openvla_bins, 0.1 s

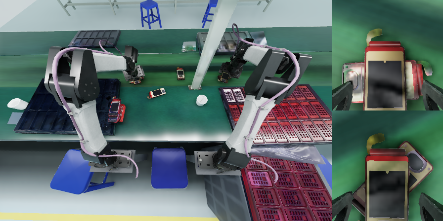R 428 -256 680, 20 5 98, 90 39 -20, 75. L -220 -251 685, -17 -14 98, 94 -32 12, 75. Camera 558, -2 -42 -91

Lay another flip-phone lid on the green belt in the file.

128 128 128 128 128 128 216 128 128 128 128 128 128 216
